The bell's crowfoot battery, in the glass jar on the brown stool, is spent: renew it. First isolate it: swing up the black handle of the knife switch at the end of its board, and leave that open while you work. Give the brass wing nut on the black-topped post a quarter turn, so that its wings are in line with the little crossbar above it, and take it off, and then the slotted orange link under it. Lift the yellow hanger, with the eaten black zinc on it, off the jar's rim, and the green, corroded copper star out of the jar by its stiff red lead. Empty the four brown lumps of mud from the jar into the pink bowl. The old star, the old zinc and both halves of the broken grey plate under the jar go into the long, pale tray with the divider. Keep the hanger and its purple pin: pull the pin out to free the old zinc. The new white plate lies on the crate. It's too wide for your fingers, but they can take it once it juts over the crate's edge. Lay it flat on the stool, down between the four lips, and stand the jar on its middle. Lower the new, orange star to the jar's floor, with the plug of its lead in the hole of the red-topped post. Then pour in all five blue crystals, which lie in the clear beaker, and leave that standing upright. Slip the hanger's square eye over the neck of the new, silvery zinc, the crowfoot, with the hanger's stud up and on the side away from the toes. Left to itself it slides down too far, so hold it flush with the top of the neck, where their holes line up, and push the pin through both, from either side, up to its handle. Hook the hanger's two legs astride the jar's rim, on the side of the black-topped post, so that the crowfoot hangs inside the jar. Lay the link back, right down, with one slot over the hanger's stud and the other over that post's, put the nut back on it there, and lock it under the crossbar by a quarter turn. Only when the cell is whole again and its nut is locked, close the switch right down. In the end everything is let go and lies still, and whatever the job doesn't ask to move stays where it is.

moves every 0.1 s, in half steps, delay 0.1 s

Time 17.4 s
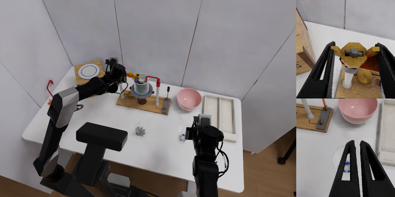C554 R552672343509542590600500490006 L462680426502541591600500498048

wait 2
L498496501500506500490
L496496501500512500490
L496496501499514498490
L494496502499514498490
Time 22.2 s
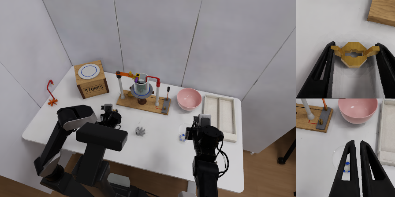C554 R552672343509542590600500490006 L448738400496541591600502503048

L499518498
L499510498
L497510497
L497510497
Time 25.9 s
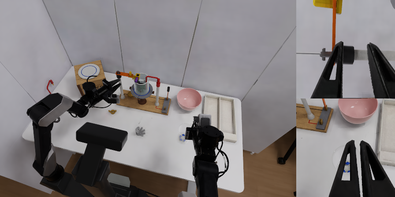C554 R552672343509542590600500490006 L465687415570505571498600494030

L494466508511498495500
L497470503509498496500
L497472503509498496500
L497470503509498496500
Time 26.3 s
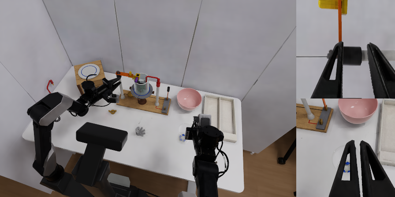C554 R552672343509542590600500490006 L464686416570504571498600496030

L497470503509498496500
L496478501505498497500
L496486501
L498490501
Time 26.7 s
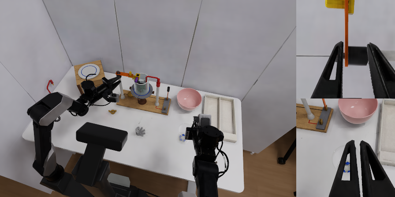C554 R552672343509542590600500490006 L464684416570502572499600498030

L498494501
hold
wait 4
L516500512
L533500524500502500500
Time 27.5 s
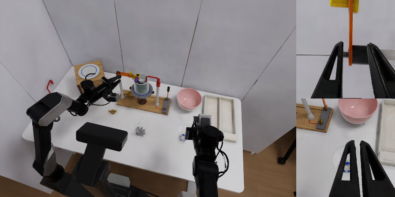C554 R552672343509542590600500490006 L464682417569500572501600500030

L542504532
L542514534
L526508520
L514506505
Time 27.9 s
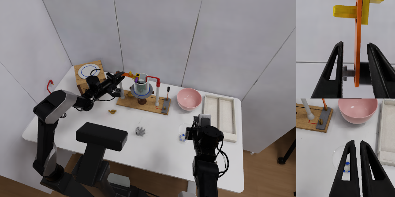C554 R552672343509542590600500490005 L471682423570500572501600500030

L506506498500502500470
L506504498500502500470
L504504499498500501484
L503504497
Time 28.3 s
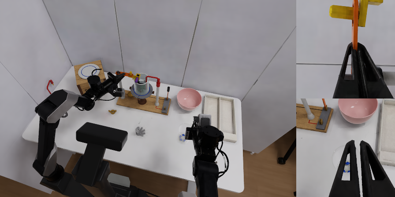C554 R552672343509542590600500490005 L471682423570500572501600500004

L503502497
L503502497
L502502499
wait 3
L500494500
L500490500
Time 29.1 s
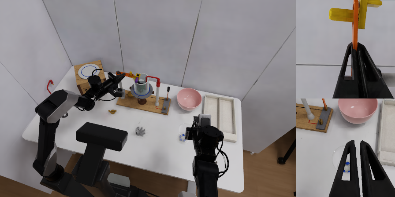C554 R552672343509542590600500490005 L471682423570500572500600499004

L499484498
L498484499
L498480501
L498478501
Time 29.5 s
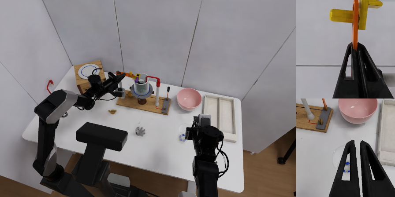C554 R552672343509542590600500490005 L471682423570502571499600498004

L498476501
L498476501
L498476501
L498474501
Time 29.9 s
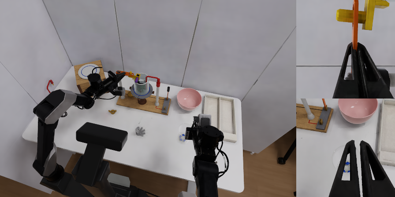C554 R552672343509542590600500490005 L472680423570503571499600497004

L498468499505500497496
L498462499507500496496
L498460499507500494496
L498454499509500494496
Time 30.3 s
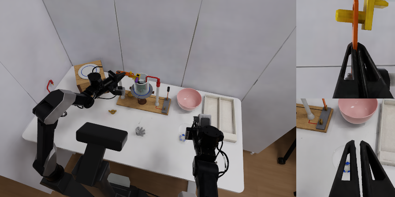C554 R552672343509542590600500490005 L472681423570505571497600495004

L498448499509500494496
L496446499511500493496
L496446499512500491496
L496446499512500491496
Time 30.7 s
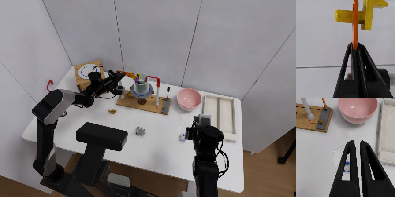C554 R552672343509542590600500490005 L472681423570507571496600494004

L496446499512500491496
L500500500500500500496
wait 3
L498502501
L496508501503500497496
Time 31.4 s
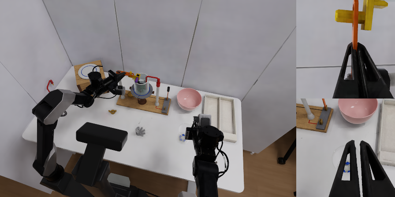C554 R552672343509542590600500490005 L472681423570507571496600493004

L495514503505498497496
L495514503
L496518501502500499496
L494522502504500499496
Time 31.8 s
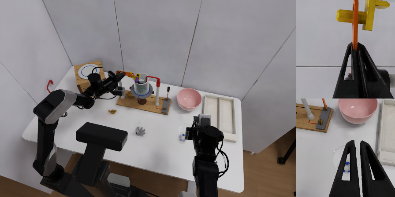C554 R552672343509542590600500490005 L472680423570502571500600498004

L495522503
L497522503
L497520503
L497520503
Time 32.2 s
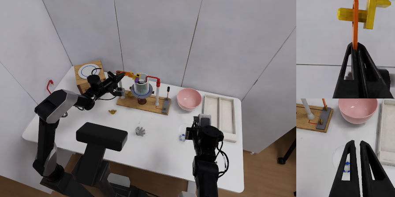C554 R552672343509542590600500490005 L471680423570498571501600501004

L499520502
L499520502
L499516502
L499510502
L498506501
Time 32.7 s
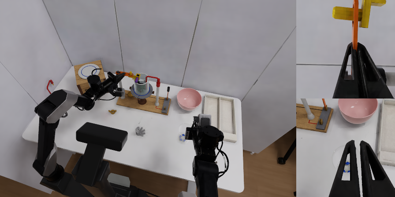C554 R552672343509542590600500490005 L471682423570500572500600500004

hold
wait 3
L501494502
L501488502
L501486502501500498496
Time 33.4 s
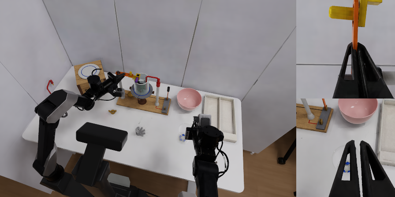C554 R552672343509542590600500490005 L471682423570501572500600499004

L501482502
L501480502
L500474500
L500476500
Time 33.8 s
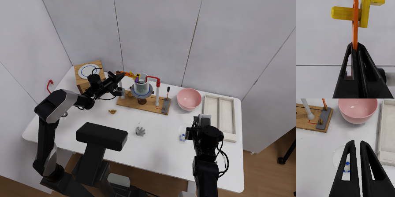C554 R552672343509542590600500490005 L471681424570501571500600499004

L500476500
L500478500
L500478500
L498476501
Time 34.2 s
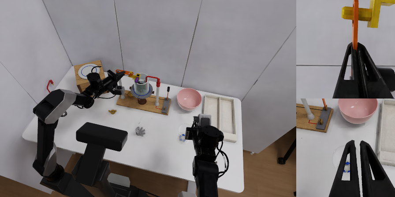C554 R552672343509542590600500490005 L471678424570501571500600499004

L498476501
L500478500
L500476500
L499476498
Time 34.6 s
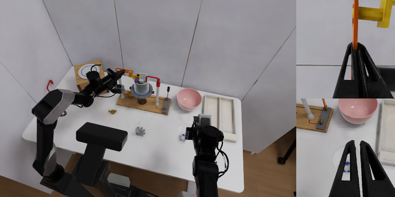C554 R552672343509542590600500490005 L471676424570501571500600499004

L499478498
L499482498
L500488500
L500492500
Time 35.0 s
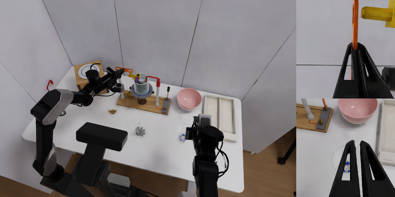C554 R552672343509542590600500490005 L471674424570501571500600499004

L500492500
L500492500
L500492500
L500494500
L499496498
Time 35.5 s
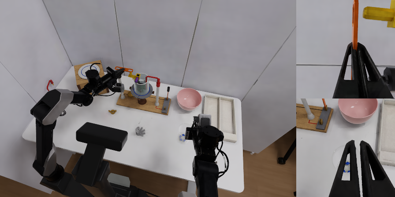C554 R552672343509542590600500490005 L471673424570500571500600500004

hold
hold
hold
hold
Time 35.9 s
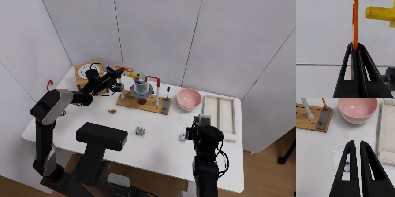C554 R552672343509542590600500490005 L471673424570499571501600500004

hold
L482496488485496498496
L465492476471494493496
L435478451455490487496
L415476436444486484496
L405478423446484485496
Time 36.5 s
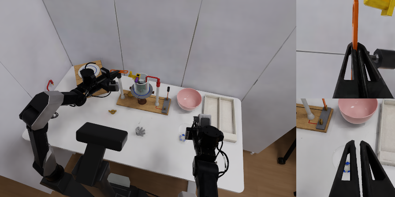C554 R552672343509542590600500490005 L460672415566518573510594468004

L408486419451482486496
L412506416449480487496
L416518415451476486496
L423538429449472487496
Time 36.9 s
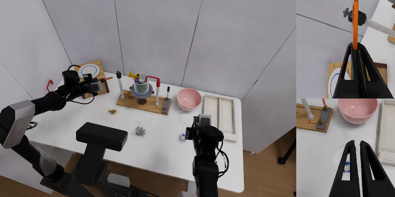C554 R552672343509542590600500490005 L445672401559535573525578442004

L433554443445470486496
L458578482443466486496
L479596514443464488496
L498612540448466491496
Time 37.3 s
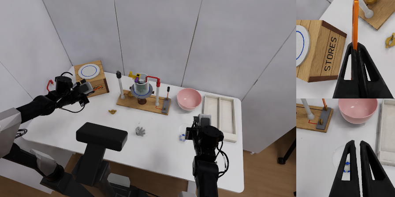C554 R552672343509542590600500490005 L434685393547558566551543425004

L507618550455466493496
L508618547459466494496
L507620542459466494496
L501622537462466496496
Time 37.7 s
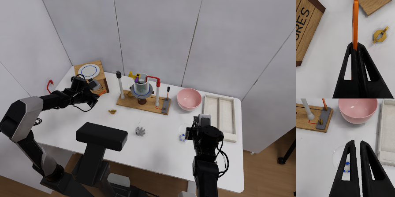C554 R552672343509542590600500490005 L435705401538573558569519431004

L498624532462466498496
L493620520467468500496
L491614513471470501496
L493586506484484500496
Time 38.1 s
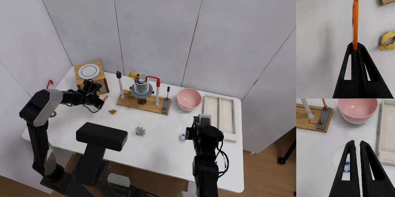C554 R552672343509542590600500490005 L434730406526585546586501449004

L496562501492496502496
L497540497
L497534497
L497522497
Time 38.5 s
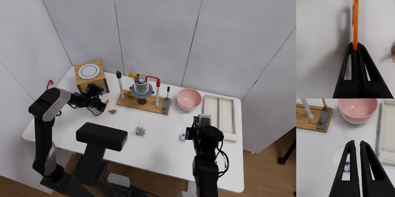C554 R552672343509542590600500490005 L434738407525586545587500451004

L497512497
L498506499
L498506499
L498506499
L498504499
L499504498
L499504498
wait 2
L499502498500500500522
L500502500500500500522
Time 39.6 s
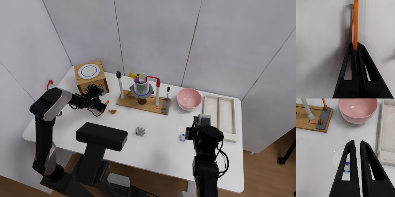C554 R552672343509542590600500490005 L434739407525586544587500451007

L499502498500500500516
hold
hold
hold
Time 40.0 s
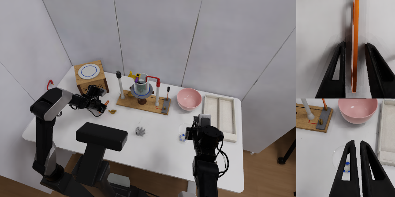C554 R552672343509542590600500490005 L434740407525586544587500451025

hold
L499474496
L496448493502500499500
L503430487
L509426481505504497500
L534450450505510497508
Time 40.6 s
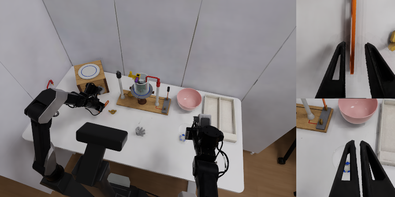C554 R552672343509542590600500490005 L433732404524587543587500451025

L557468425507512494508
L570484405507518494505
L570486405507518496500
L573484406507518496500
